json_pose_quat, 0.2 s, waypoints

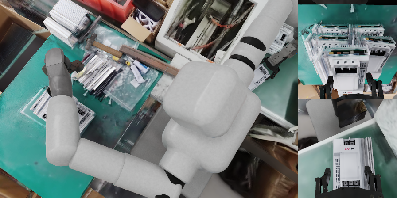R -149 -468 105, 20 57 -79, 94 -35 -1, 71. L 517 187 288, 6 30 -95, -100 -3 -7, 72. Camera 71 205 1414, 13 -19 -97, -84 -55 0
{"right": {"position": [-0.149, -0.468, 0.105], "rotation": [0.189, -0.778, -0.539, -0.260], "gripper": 0.071}, "left": {"position": [0.517, 0.187, 0.288], "rotation": [0.131, -0.711, 0.685, 0.085], "gripper": 0.072}}

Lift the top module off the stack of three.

{"right": {"rotation": [0.189, -0.779, -0.539, -0.260], "gripper": 0.072}, "left": {"position": [0.517, 0.187, 0.282], "rotation": [0.121, -0.710, 0.687, 0.092]}}
